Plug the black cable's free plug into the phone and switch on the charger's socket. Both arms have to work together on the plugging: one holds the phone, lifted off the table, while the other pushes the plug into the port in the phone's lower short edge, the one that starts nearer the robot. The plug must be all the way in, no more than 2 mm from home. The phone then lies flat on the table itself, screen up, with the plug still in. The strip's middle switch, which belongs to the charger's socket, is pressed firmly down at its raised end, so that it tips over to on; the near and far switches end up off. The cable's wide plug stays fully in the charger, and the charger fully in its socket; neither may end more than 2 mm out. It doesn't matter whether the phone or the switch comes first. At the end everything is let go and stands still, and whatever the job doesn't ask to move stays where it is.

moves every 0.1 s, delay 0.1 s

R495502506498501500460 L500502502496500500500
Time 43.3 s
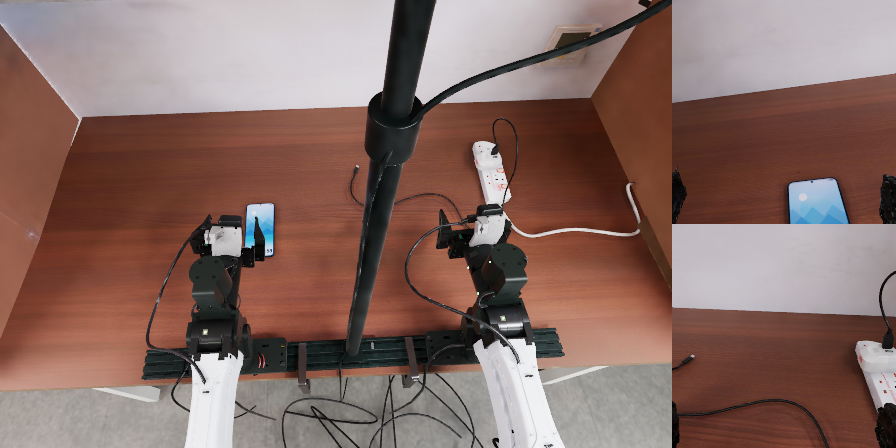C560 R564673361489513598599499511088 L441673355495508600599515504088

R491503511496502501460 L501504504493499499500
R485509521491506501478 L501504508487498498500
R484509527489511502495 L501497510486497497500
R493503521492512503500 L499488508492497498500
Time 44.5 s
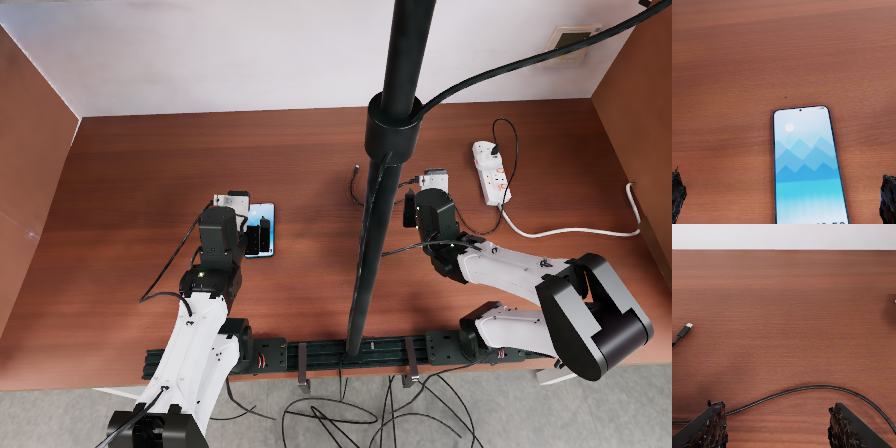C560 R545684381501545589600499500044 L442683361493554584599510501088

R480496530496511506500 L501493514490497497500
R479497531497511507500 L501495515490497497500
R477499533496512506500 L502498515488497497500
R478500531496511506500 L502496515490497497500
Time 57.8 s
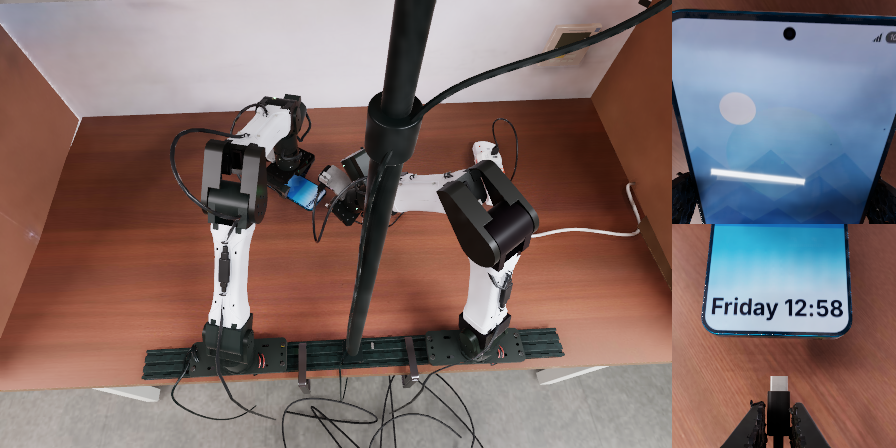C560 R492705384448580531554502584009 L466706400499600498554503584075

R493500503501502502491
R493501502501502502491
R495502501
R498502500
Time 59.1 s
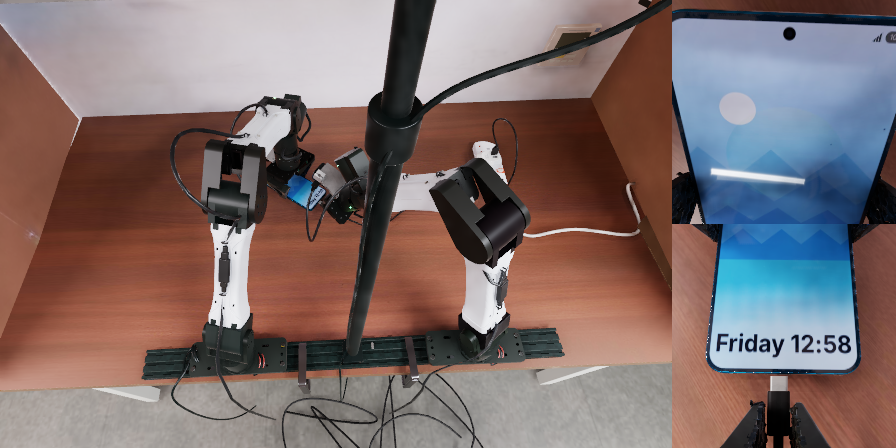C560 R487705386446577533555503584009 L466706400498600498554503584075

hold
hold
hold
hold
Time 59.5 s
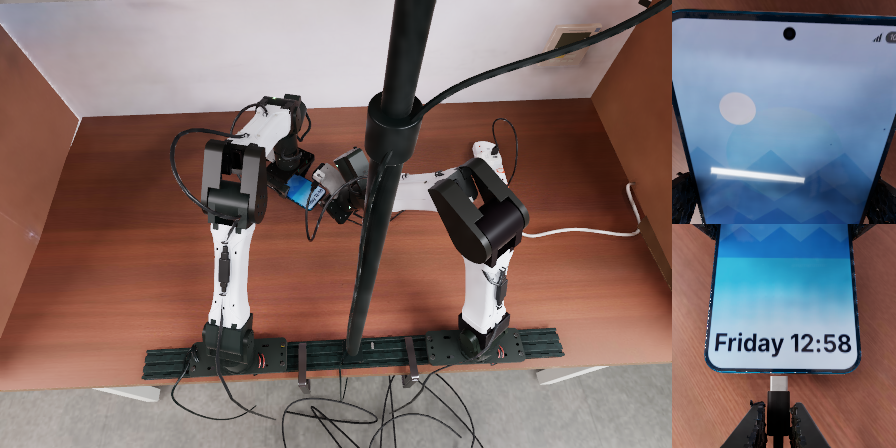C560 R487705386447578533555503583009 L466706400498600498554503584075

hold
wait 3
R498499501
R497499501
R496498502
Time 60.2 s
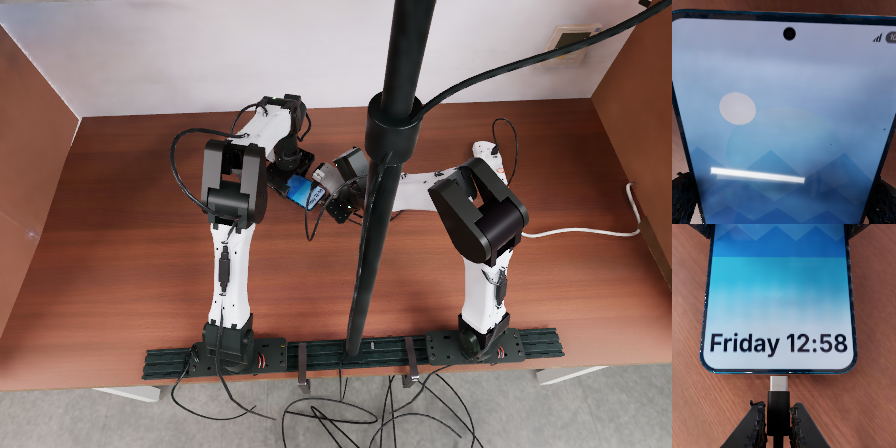C560 R487705387447578533556502583009 L466706400498600498554503584075

R496498502
R496498502
R495497502
R494497502
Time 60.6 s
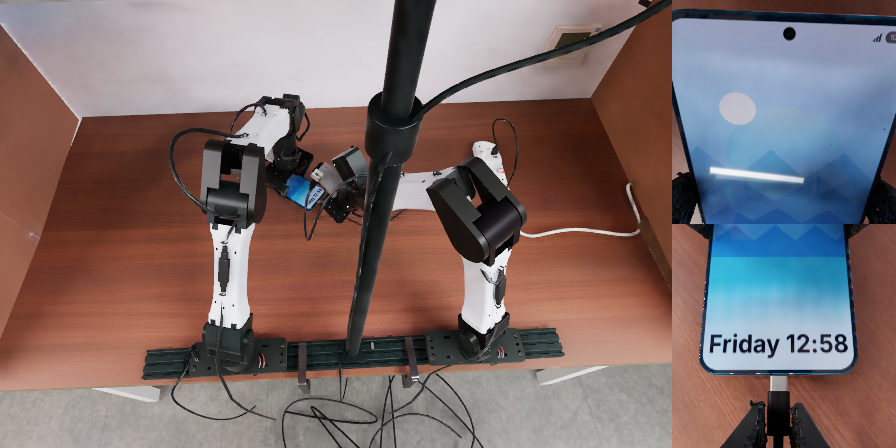C560 R487705387448579533556502583009 L465706400498600498553503585075

R493496503
R492496503 L502500499
R493496503 L503500499
R494495503 L503500499
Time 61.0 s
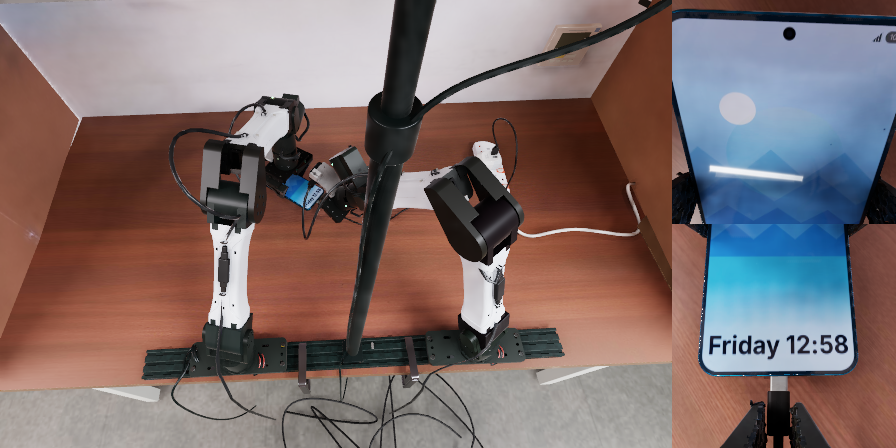C560 R486706387449579533556502583009 L464706400497600498553503585075

R495495503 L504500499
R495495503 L504500499
R495495503 L504500499
R495495502 L504500499
R495495502 L504500499
R496495502 L503500499
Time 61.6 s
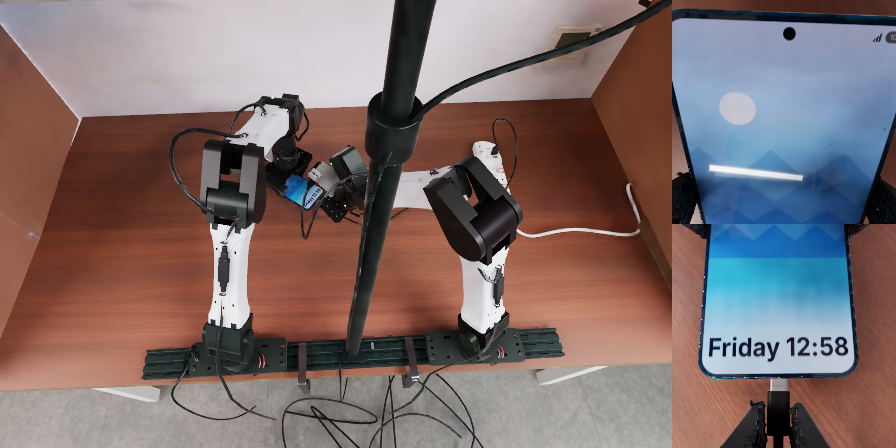C560 R486705387449579533556502583009 L465706400497600498553503585075

R497497501
R497497501
R497497501
R497497501
R498497501
R498497501
R498497500
R498497500
R498497500
R498497500
R498497500
R498498500
R498498500
R498498500
R499498500500500501519
R499498499500500501519
R502500498499500500514
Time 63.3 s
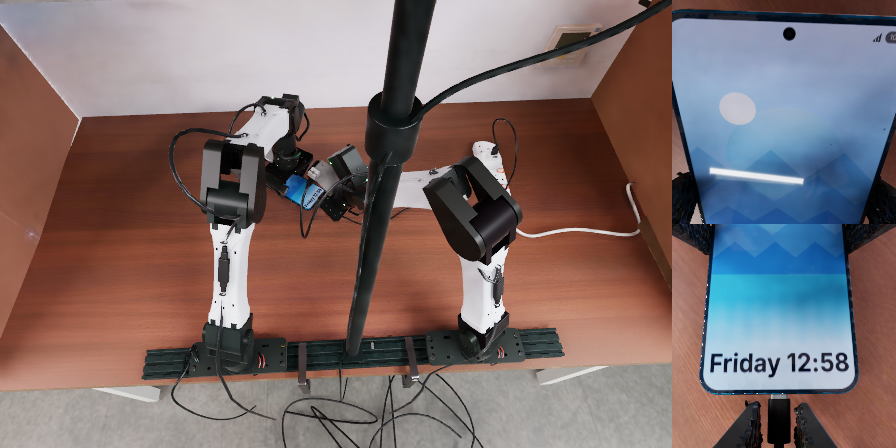C560 R483703389445576535555502583020 L466706400500600498554502584075

R516517490495502495500 L491501502501499503490
R521517490495503494500 L484501503501498505490
R523516489495503494500 L486501503501498505490
R527511486495503494500 L486501503501498504490
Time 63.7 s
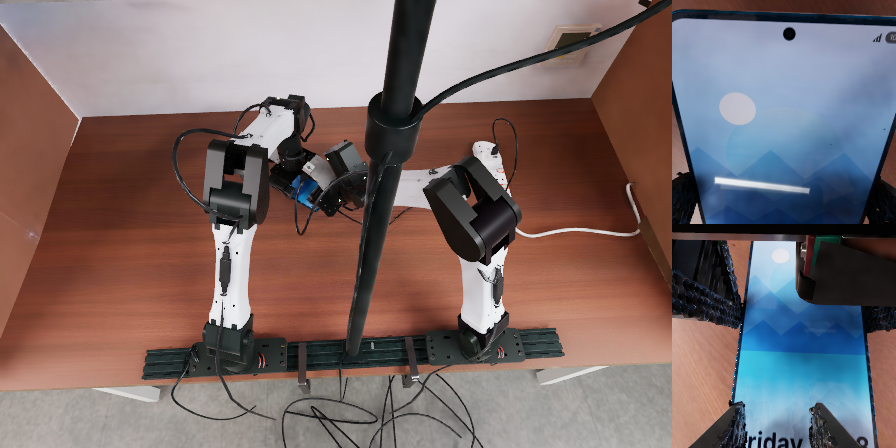C560 R480700389442574535554502584027 L470706399503600497555501583075

R531505483495503493500 L488501502501499504490
R539496480495504494500 L491501501501499503490
R545491479495505495500 L496501499
R549490478494506495500
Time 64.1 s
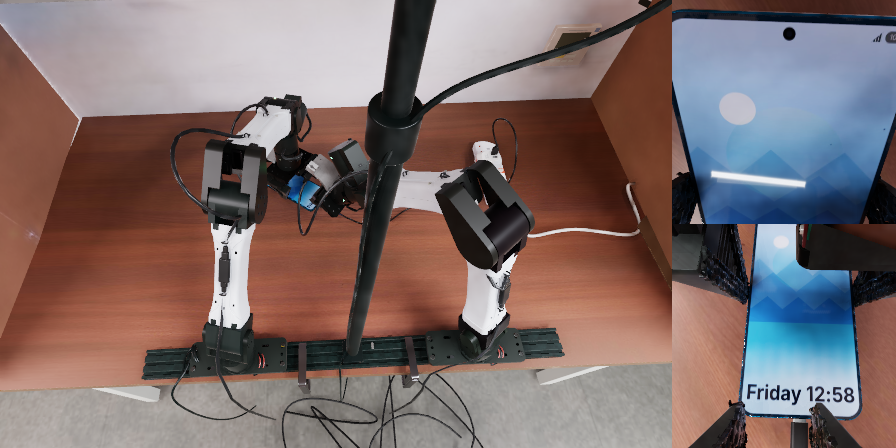C560 R483695386442574535554503584027 L467706399499600497554503584075

R555498481492510496500 L500501501
R559507482490514498500 L501503502
R561514482487516499500 L501505501
R562518481485518500500 L501511500
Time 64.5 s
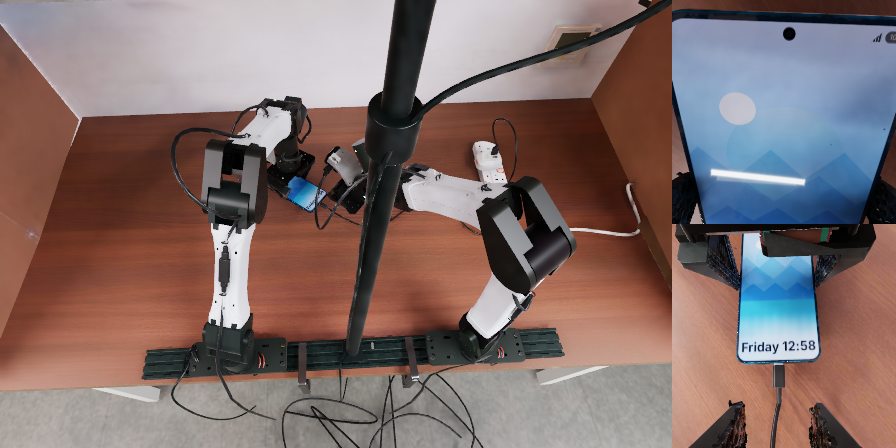C560 R495686383442572538560506580027 L466707399499600498554503584075

R561518481485518501500 L501516499
R555520481485517500500 L500517498
R554521480484517501500 L500518498
R555521478484518501500 L501520498
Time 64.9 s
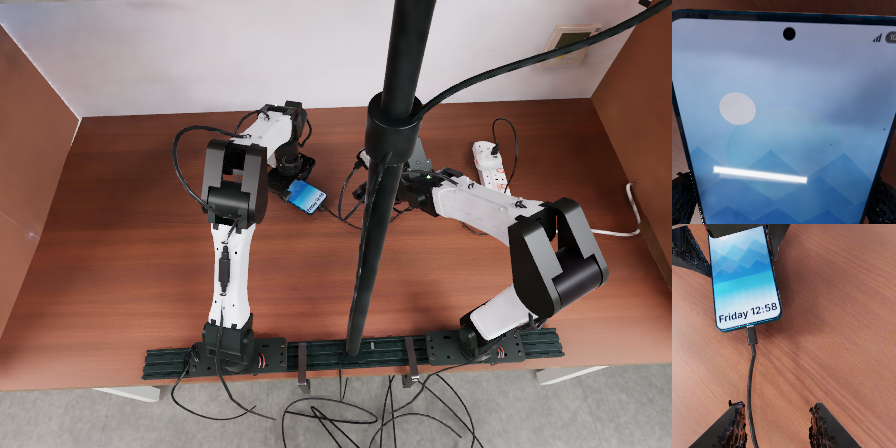C560 R510684381444572541571516569027 L466711399499600499554501584075

R554521479485517501500 L500521498
R552520479485517502500 L500521497
R553521478484518503500 L500519497497500500490
R550522477484516502500 L500516497
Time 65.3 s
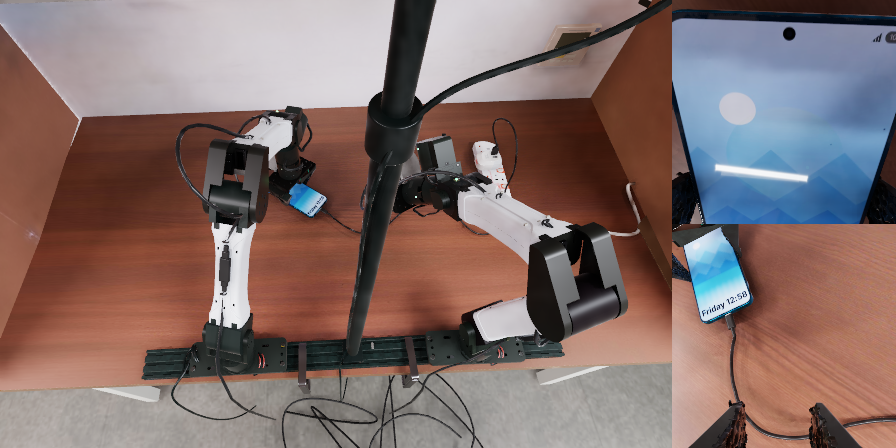C560 R524683379447572544580526554027 L466715400499600500554501584075

R549521476484516503500 L500513497
R549521476484516504500 L500512497
R546522475484516504500 L500512498
R545521475484516504500 L500511498
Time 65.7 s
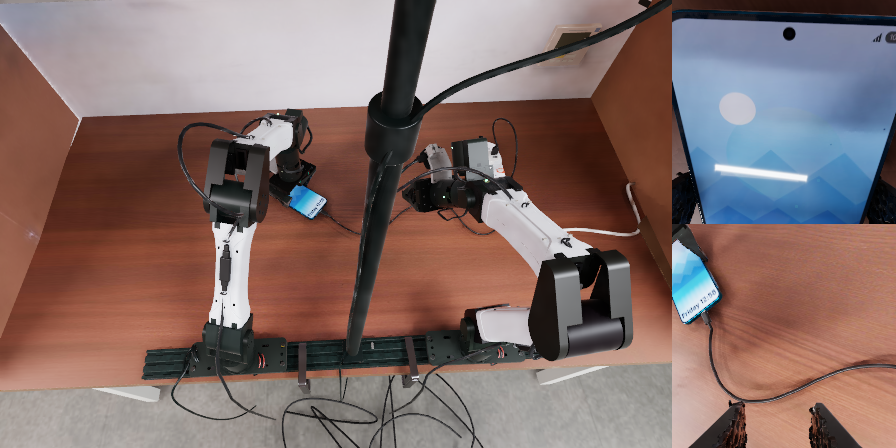C560 R539682377450573547586535537027 L466717399499600499554501584075

R545521475484516505500 L500510497
R542520476485515505500 L500509497
R541519477486515505500 L500509498
R542516478486515506500 L500508498
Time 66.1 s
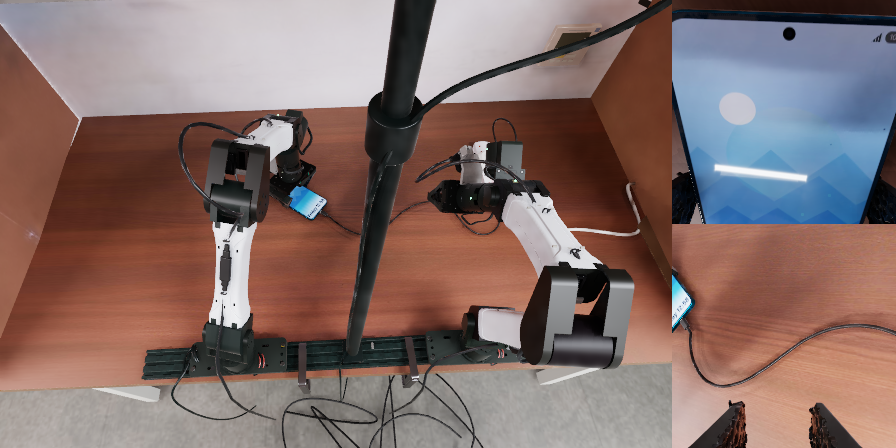C560 R553682374453575548588543518027 L466717399499600499554501584075

R539514481487513505500 L500507498
R539510485488513505500 L501504499
R541509488489513505500 L501502499
R538512487489512505500 L501502499
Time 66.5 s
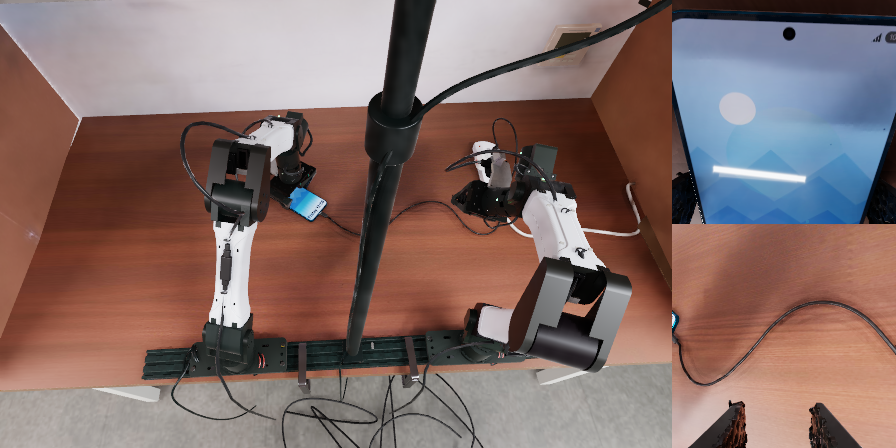C560 R566683372457576549586550498027 L466719399499600498554502584075

R538513488488512506500 L501502499
R539512488487513507500 L501502499
R537512489488512506500 L501502499
R537512489488512506500 L501502499
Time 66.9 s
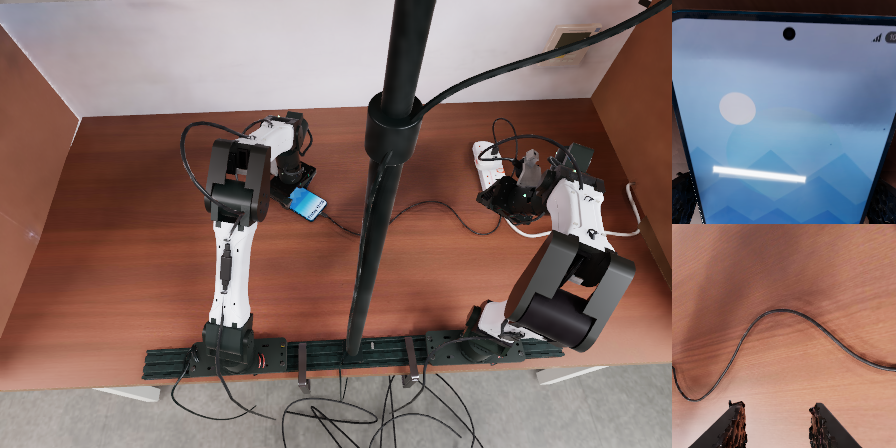C560 R580682372460577549581555481027 L466719399499600498554502584075

R538513490488513507500 L501502499
R536514490488513507500 L500502499
R535514491487514508500
R536514493486516509500
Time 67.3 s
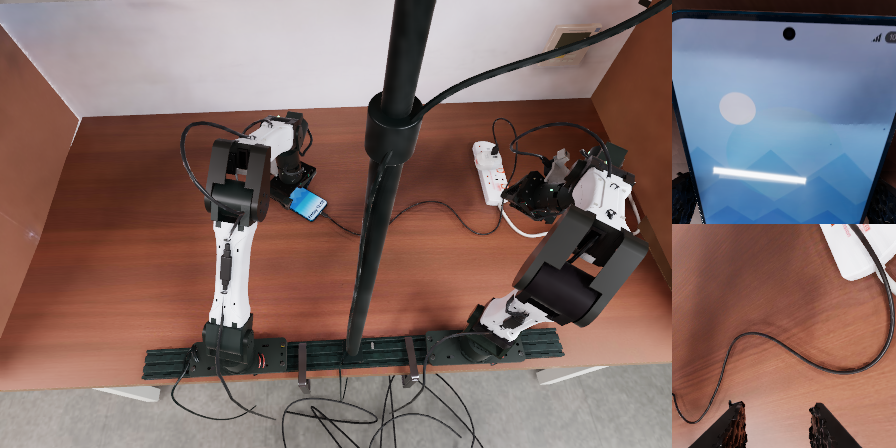C560 R593682373463578550575557466027 L466719399499600498554502584075

R532515493487515509500
R531517497486517510500
R531518501484519511500
R524518499485516510500
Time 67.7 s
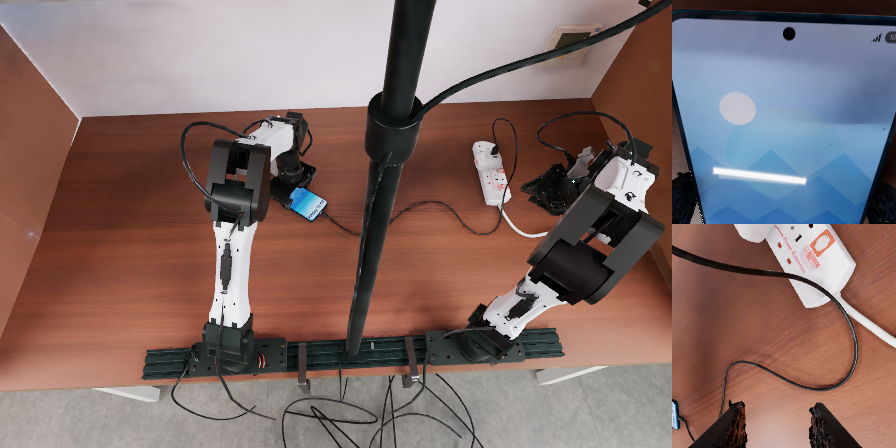C560 R605682377465579551565559453027 L466719399500600498554502584075

R521521503484518510500
R520522509483520511500
R517523507483518510500
R512526511483518510500
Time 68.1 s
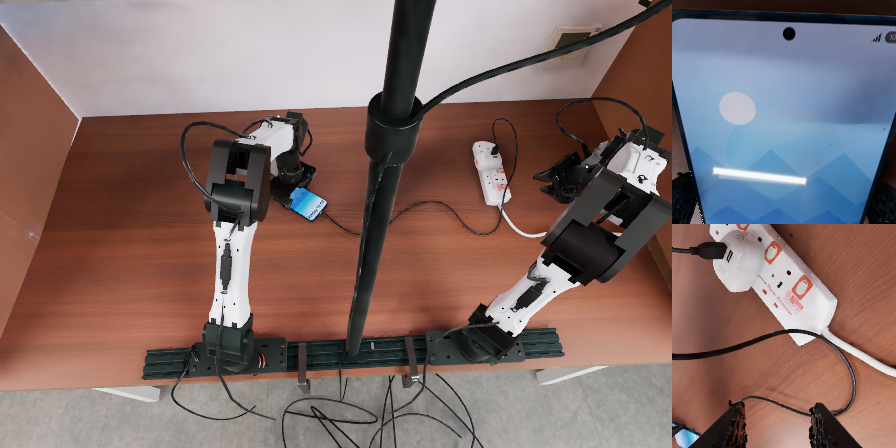C560 R613683384467580551552560439027 L466719399500600498554502584075

R508526517483518510500
R506526518483518509500
R504529519482519510500
R503531520482521510500
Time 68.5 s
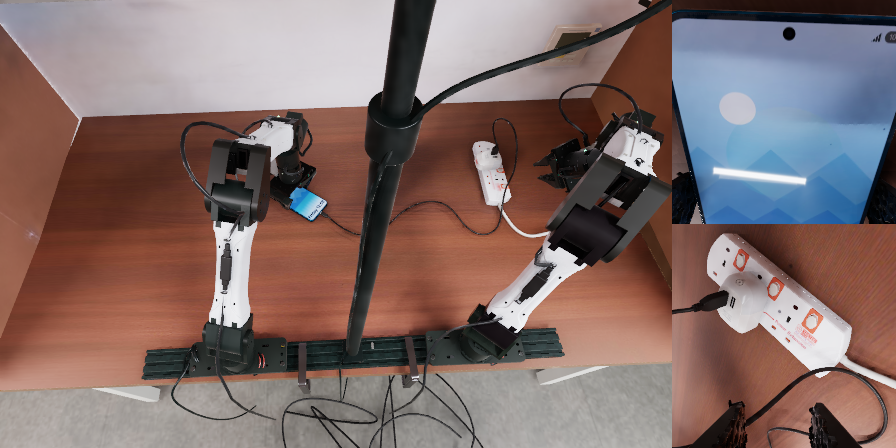C560 R615685395468581549538558428027 L466719399500600498554502584075

R503531516483519509500
R498533511483519508500
R497532507484518507500
R495532505484516506500
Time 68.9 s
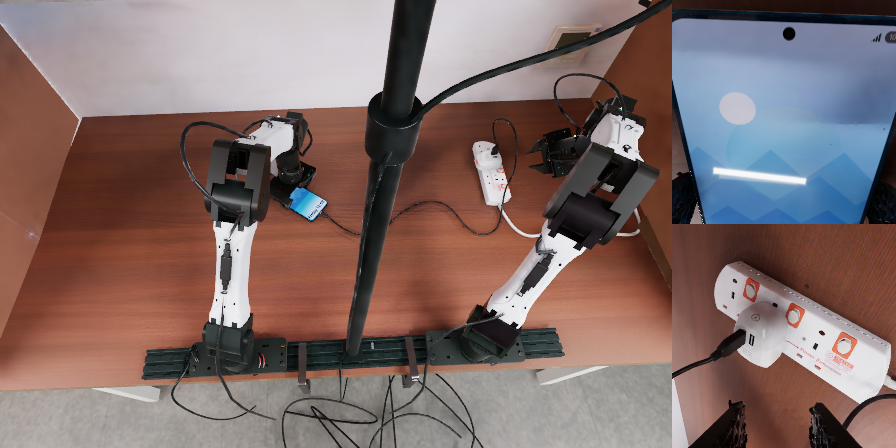C560 R614689405468582547522555419027 L466719399500600498554502584075

R497531502485514505500
R499530498486512504500
R501528495487510503500
R502527493488509502500
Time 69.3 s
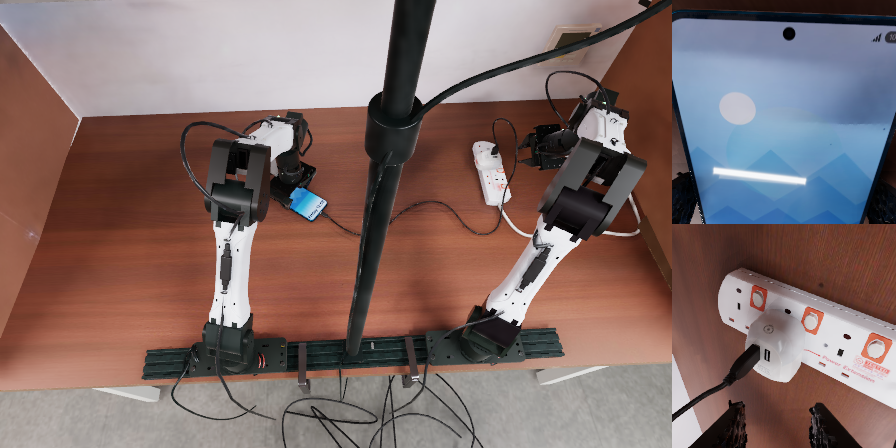C560 R611692411469583546511551415027 L466719399500600498554502584075

R501527492488508502500
R501527491488507502500
R501527491488507501500
R501527491488507501500
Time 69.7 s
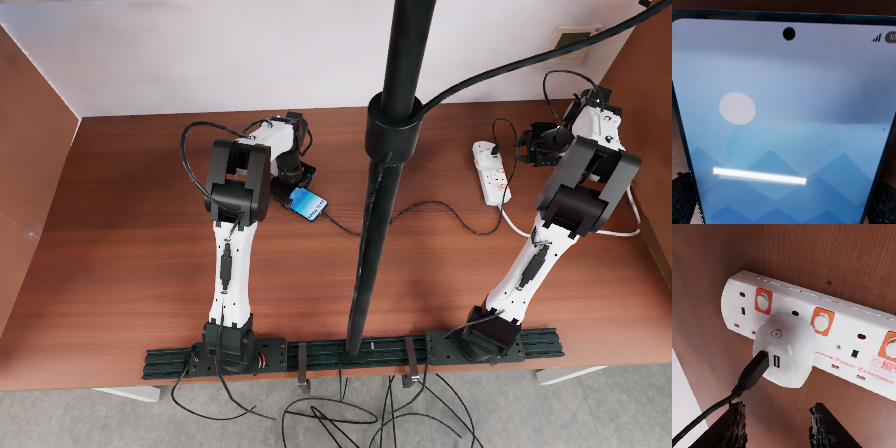C560 R610693413469583546505549413027 L466719399500600498554502584075

R502526490489506501500
R504524488490504500500
R505523486490503500500
R505522485490503499500
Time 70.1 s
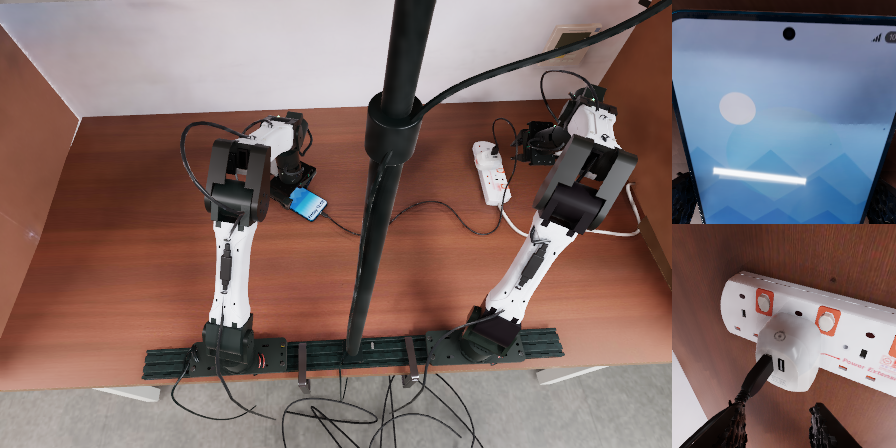C560 R609694415469584545502548412027 L466719399500600498554502584075

R505523484490503499500
R504524484490502500500
R503522485491502500500
R502517487493501500500
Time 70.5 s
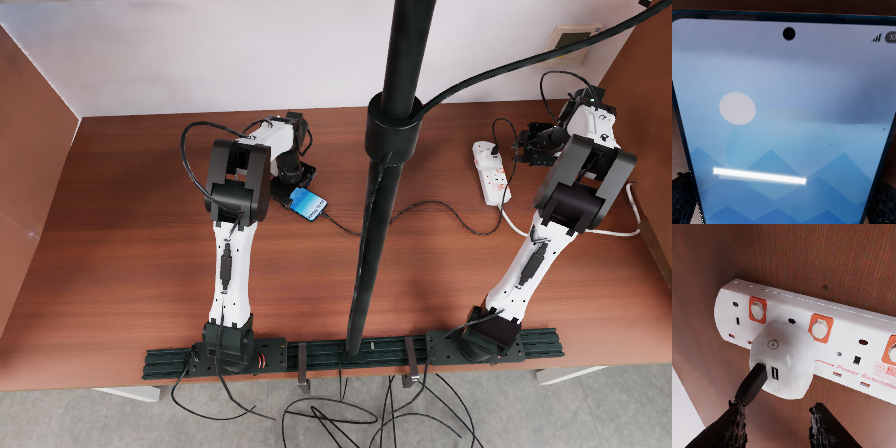C560 R609696414471586543501545411027 L466719399500600498554502584075

R501510490496501500500
R500507492
R499504495
hold
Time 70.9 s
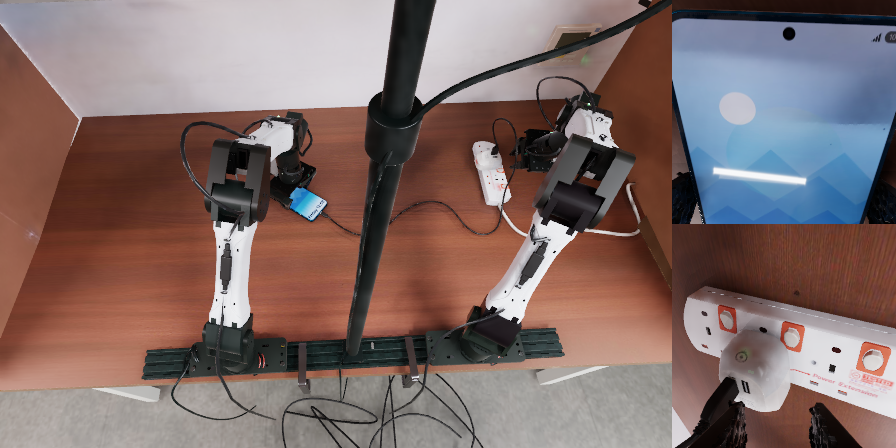C560 R609700411471588539501541409027 L466719399500600498554502584075

hold
hold
R500498500
R500497500
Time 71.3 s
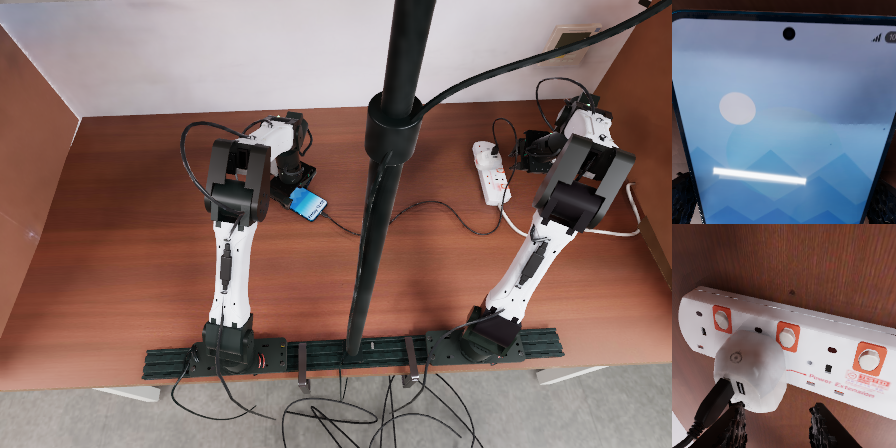C560 R609700411471588538501540408027 L466719399500600498554502584075

R500497500
R500497500
R501497501
R501497501
R501497501
R501501503500500500472 L500501500500500500514
R500505505500500500472 L500501499500500500513
R499513509501499500493 L500501499500500500510
R499521513
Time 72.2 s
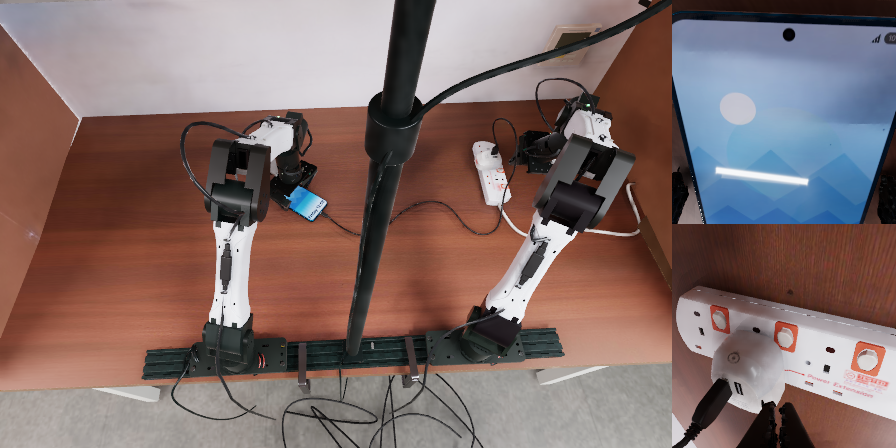C560 R609700411471588538501540409000 L466719399500600498554502584086

R499521510
R497525508498498501500
R496522510
R496520511
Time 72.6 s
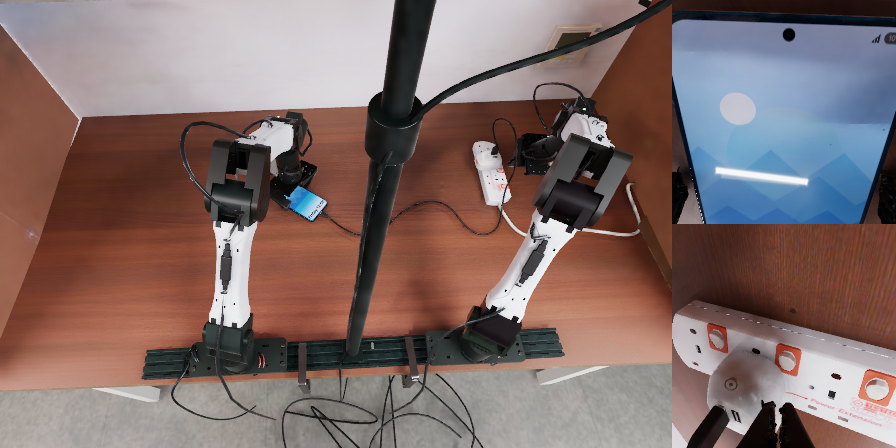C560 R610705413471588539501541409000 L466719399500600498554502584086

R495517510
R495515509
R496514508
R495516506
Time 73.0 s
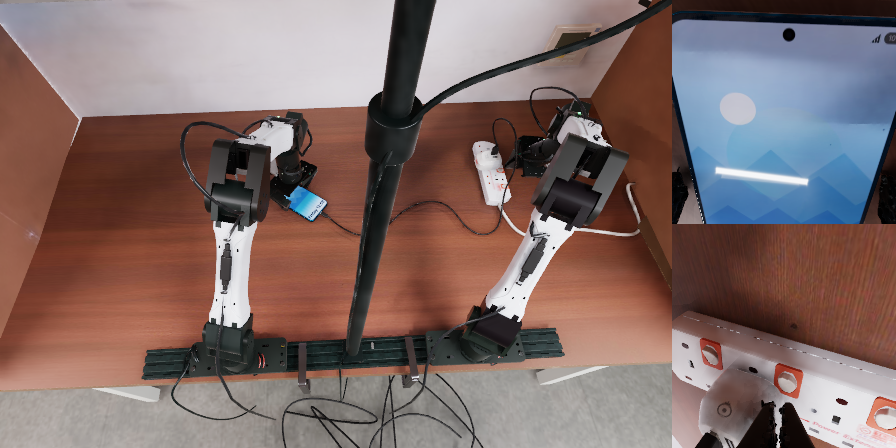C560 R610708414471587539501541409000 L466719399500600498554502584086

R494518505
R494519504
R493519503
R493519501497499502500
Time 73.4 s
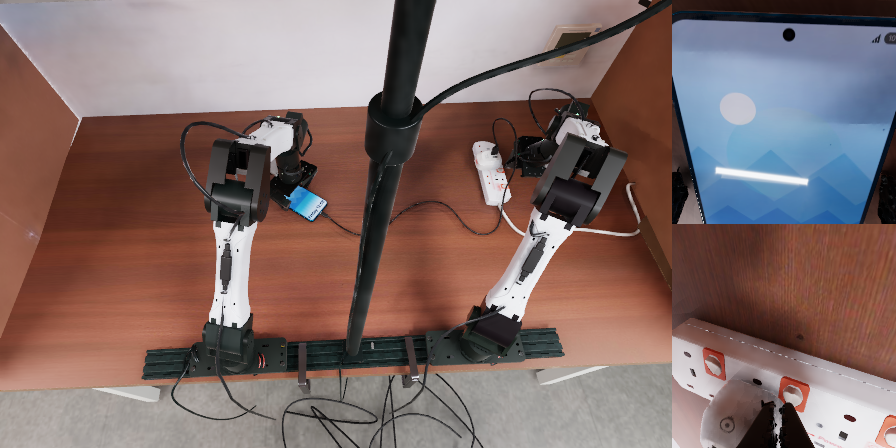C560 R610710416472587540502542409000 L466719399500600498554502584086

R493517501497499502500
R493515501498499501500
R494512501
R493511501
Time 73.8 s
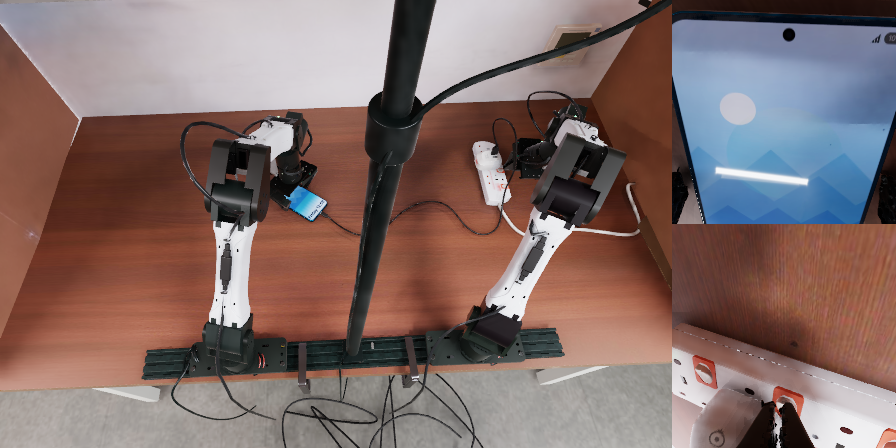C560 R610712416471587540502542409000 L466719399500600498554502584086

R493510502
R494510501
R497508500
R498506499
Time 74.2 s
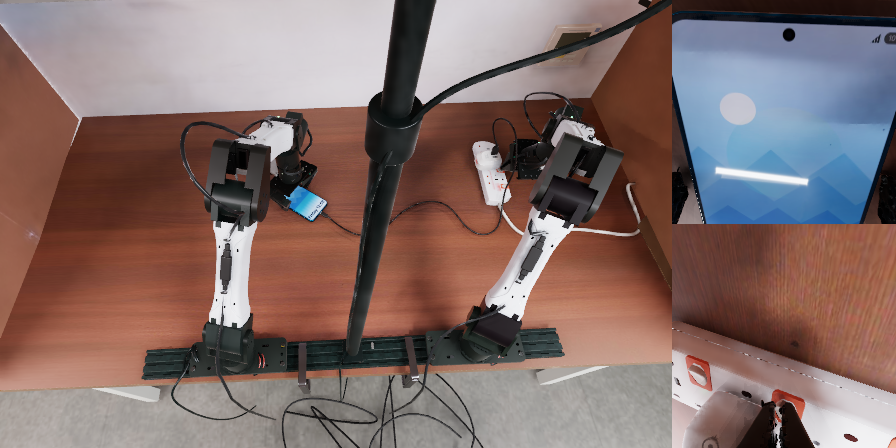C560 R609713416471587539503542409000 L466719399500600498554502584086

R498506499
R498506499
R498504498
R498503498
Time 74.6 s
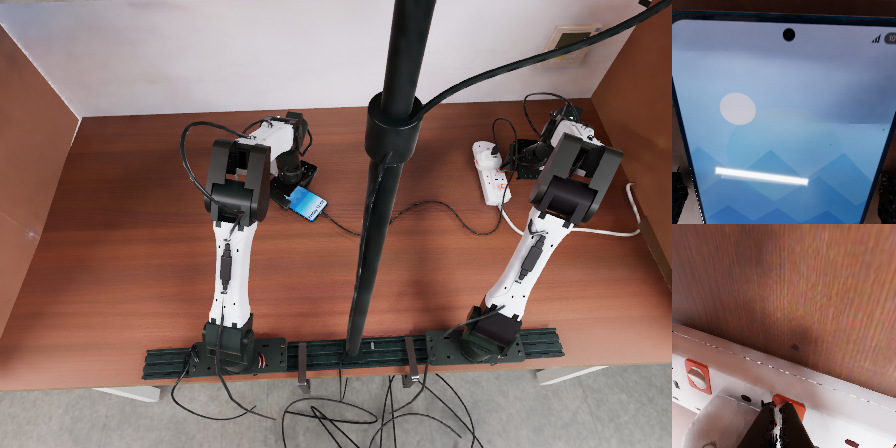C560 R609713416471587539503542409000 L466719399500600498554502584086

R498503499
R498503498
R498503498
R498503499
R498503498
R498503498
R498503498
R498503499
R498498499 L500498500
R499492500501500500500 L501495501501500500500
R500480503504500499500 L501489503503500500500
R500469504506500498500 L501483505504500499500
R502457505508500497500 L502477506506500499500
R503445506510500496500 L502470509508500498500
R506438497506500498500 L503457510511500498500
R509437487501500500500 L505443512514500497500
R514442491502500499500 L511432508515500497500
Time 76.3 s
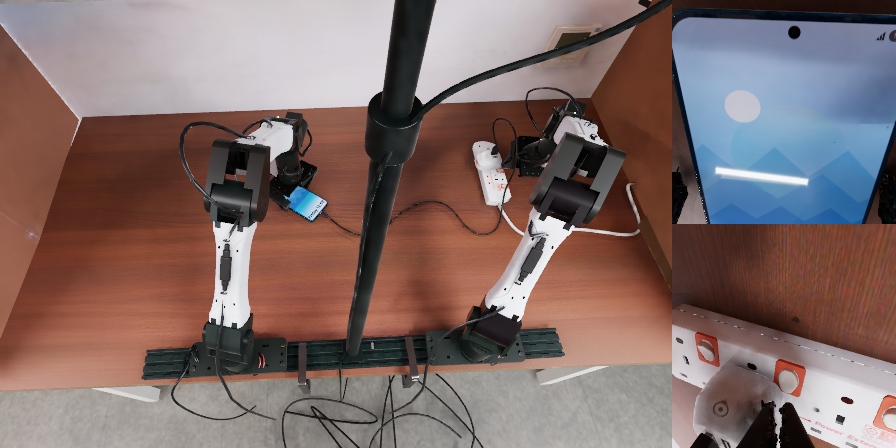C560 R607708413469588536502538408000 L466718399500600499554501584087

R518446498506499497500 L516429502514500497500
R517453501507499496500 L514441499512500498500
R514460504508499496500 L517451493508500498500
R511464506509499496500 L515458490506499499500
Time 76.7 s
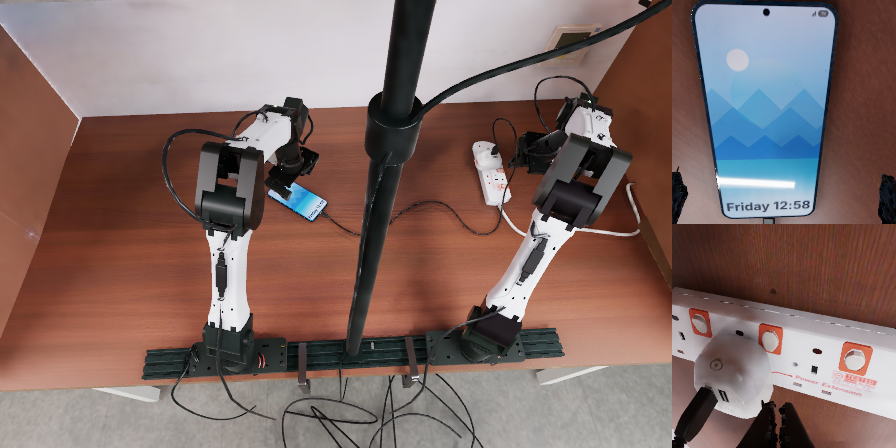C560 R609702410467589531501533406000 L469705399502600508555492583087

R510467506508499496500 L514459490506498499500
R510467505508499496500 L513459493507498499500
R510467506508499496500 L511460495508498498500
R508471505508499496500 L509462496508498498500
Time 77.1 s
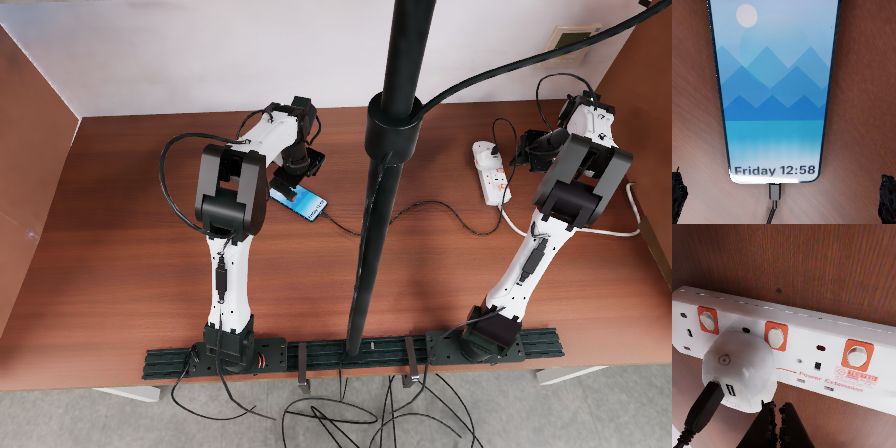C560 R610700410468589532501535406000 L473701396501600507555493583087

R505477503506499497500 L508464496507498499500
R501486502504499499500 L508464496507498499500
R500496501 L508465497507499499500
R499502500 L508464497507499498500
